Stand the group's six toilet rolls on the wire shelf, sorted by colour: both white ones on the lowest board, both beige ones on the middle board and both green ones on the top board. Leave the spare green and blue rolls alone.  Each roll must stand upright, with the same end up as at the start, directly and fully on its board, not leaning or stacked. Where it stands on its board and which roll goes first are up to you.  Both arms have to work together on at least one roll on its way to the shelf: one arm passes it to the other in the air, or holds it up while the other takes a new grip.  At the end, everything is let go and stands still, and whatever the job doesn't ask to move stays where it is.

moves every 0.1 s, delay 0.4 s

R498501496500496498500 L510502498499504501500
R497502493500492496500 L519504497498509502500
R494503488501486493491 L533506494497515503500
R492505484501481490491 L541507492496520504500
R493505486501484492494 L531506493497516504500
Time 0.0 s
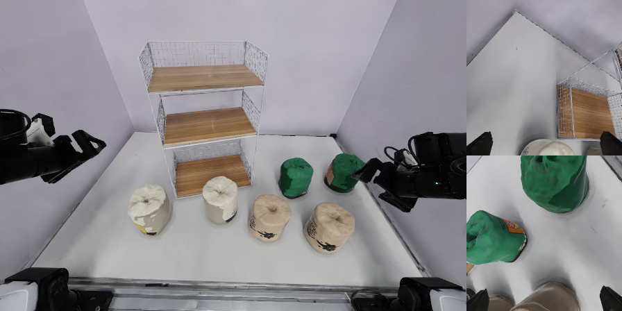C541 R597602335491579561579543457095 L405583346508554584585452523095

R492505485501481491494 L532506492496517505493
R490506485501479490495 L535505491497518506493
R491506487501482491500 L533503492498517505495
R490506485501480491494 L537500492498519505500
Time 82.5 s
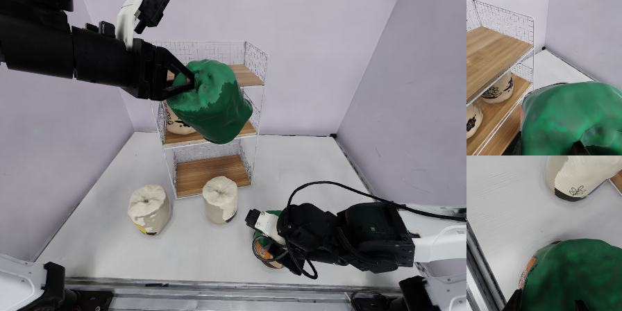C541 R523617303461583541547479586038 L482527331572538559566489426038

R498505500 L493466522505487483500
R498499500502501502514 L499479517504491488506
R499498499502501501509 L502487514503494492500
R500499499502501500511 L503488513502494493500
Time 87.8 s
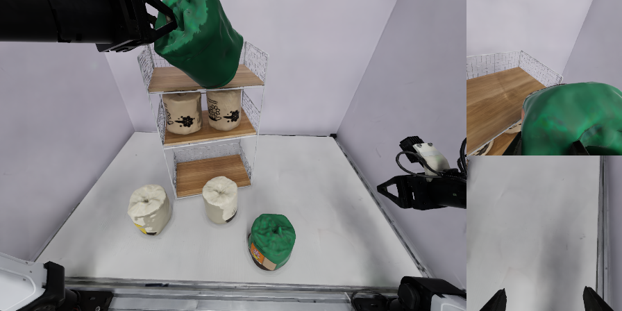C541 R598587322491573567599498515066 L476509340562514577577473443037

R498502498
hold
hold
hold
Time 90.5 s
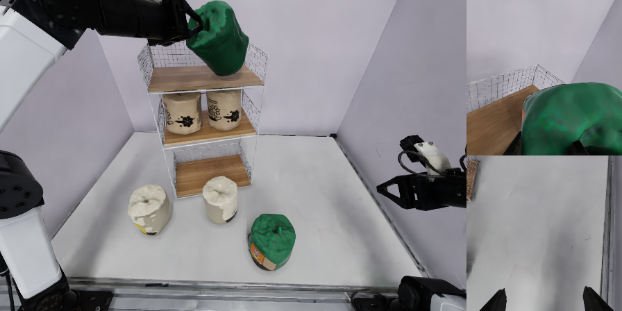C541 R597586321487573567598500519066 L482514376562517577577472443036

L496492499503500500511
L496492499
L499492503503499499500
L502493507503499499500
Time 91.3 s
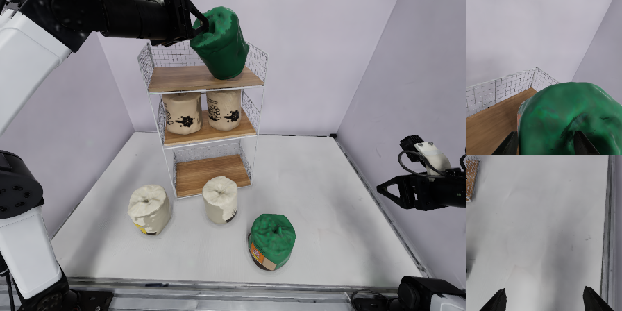C541 R597586321487573567598500519066 L482512377563513577576472442050

L509520518
L507518515498499502500
L505517512498499502500
L499512504497499503500
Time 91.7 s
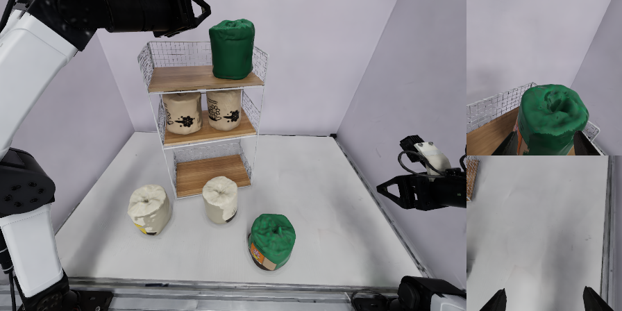C541 R597586321487573567598500519066 L484508379563505577575472440050

L494510498496499503500
L493510497496499504500
L493510497496499504500
L493510497496499504500
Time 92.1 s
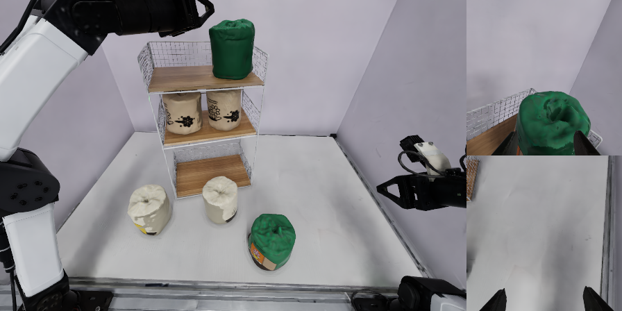C541 R597586321487573567598500519066 L486508381564502577575473439050

L494510497496499504500
L494510497496499504500
L494510497496499503500
L496509498497500503500
L498507500497500502500
L501504501
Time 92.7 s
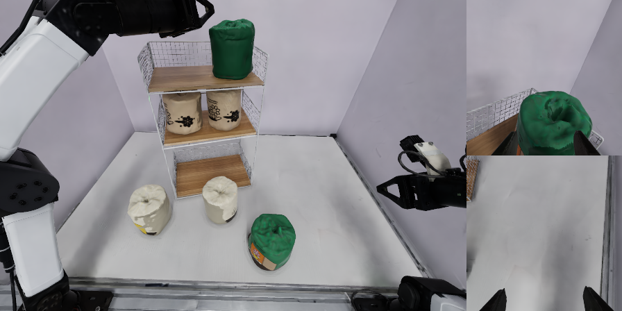C541 R597586321487573567598500519066 L485508381563503577575473440050

L502502502
L503500502
L504501503
L504503504
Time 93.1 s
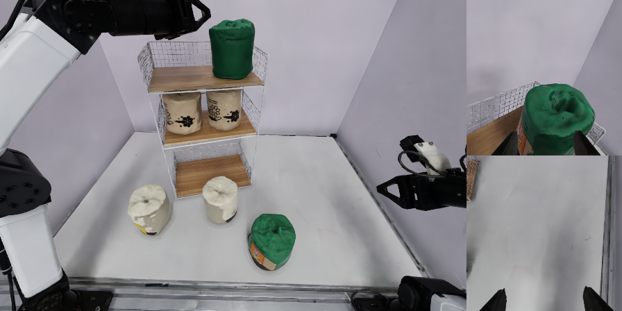C541 R597586321487573567598500519066 L483510380563507578576473441050

L505504504
L504504504
L503503503
hold
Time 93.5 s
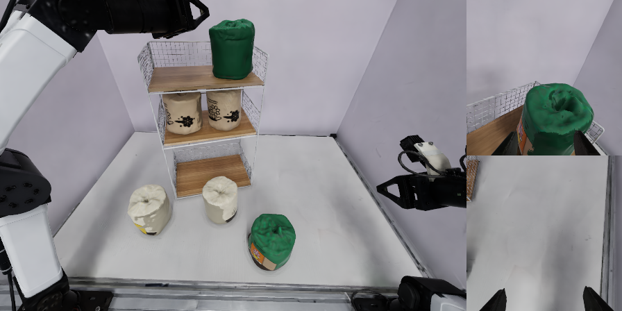C541 R597586321487573567598500519066 L483509379563507578576473441050

hold
L500497499
L500497499
L500497499
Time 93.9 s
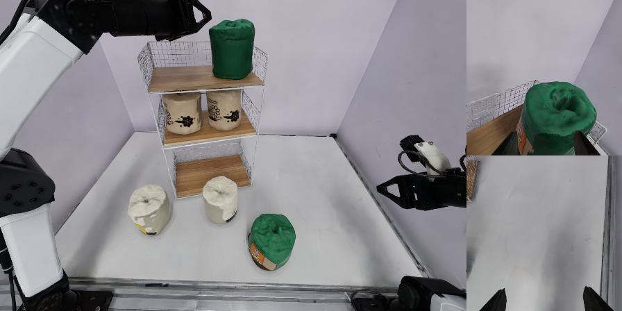C541 R597586321487573567598500519066 L484511381563508577576473441050

L500497499
hold
hold
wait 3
L494500487498500501500
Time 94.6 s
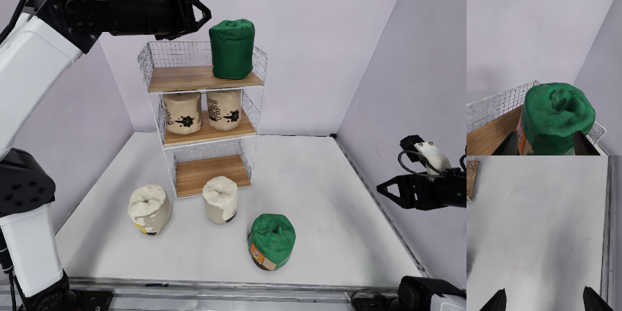C541 R597586321487573567598500519066 L484510380563507577576473441050

L489501473497500503500
L488501473496500503500
L483497461496500504500
L480492452497500504500
L481499453496500506500
L487511454495501509500
L495521457495503511500
L503534459494505514500
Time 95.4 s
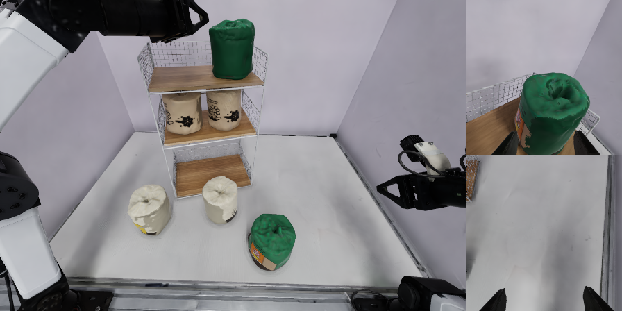C541 R597586321487573567598500519066 L482511375564511576576473440050

L503532471495504512500
L503533475496504512506
L503534476497504512506
L506538471496505513500
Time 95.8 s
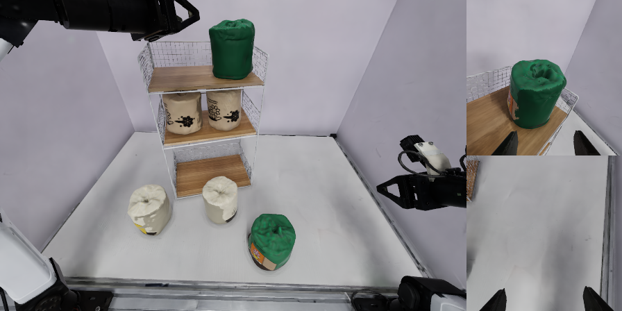C541 R597586321487573567598500519066 L480511361567515573574474438050

L504528475498504510500
L503528477498504510500
L502533480497503510500
L505539477496505512500
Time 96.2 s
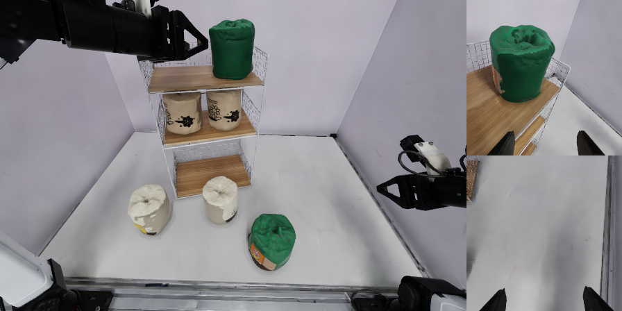C541 R597586321487573567598500519066 L485521353570526567572478434055

L503532481497504510500
L503531482498504510505
L503534481498504510505
L505540477497505511500
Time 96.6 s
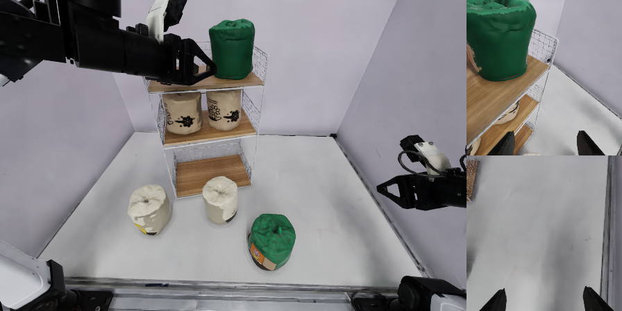C541 R597586321487573567598500519066 L489530346571534561569481430055

L503531481499504509500
L503529483499504508500
L503529484500504508500
L506535481499505509500
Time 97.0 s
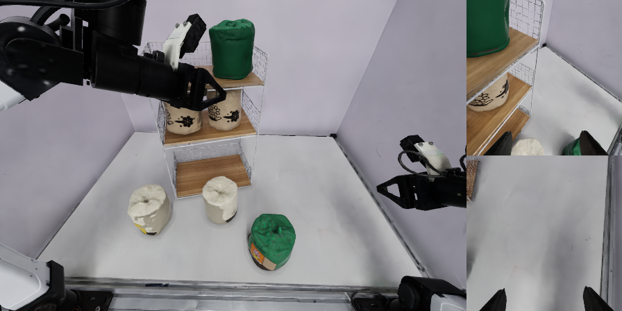C541 R597586321487573567598500519066 L493541341571543555566483427060

L504527484500504508500
L504528484500504508505
L505530485501504508505
L508541482499505510500
